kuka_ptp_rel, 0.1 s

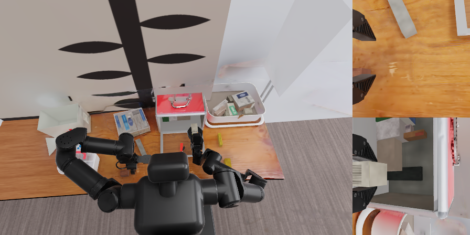R joints -1 -45 43 -122 -47 7 -53, 478 -175 121, 92 -1 -38, -2 -100 -2, 43. L joints 65 128 50 -146 87 75 20, 259 239 99, 20 14 -97, -98 4 -20, 60. Camera -146 -41 1357, 51 -1 -86, -6 -100 -2

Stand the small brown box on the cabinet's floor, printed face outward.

R: PTP_REL {A1 0.24, A2 0.44, A3 -0.37, A4 -0.15, A5 0.28, A6 0.39, A7 0.03}
R: GRIP(38.1)
L: PTP_REL {A1 1.23, A2 4.47, A3 -1.49, A4 4.63, A5 4.94, A6 1.06, A7 1.33}
L: GRIP(62.2)
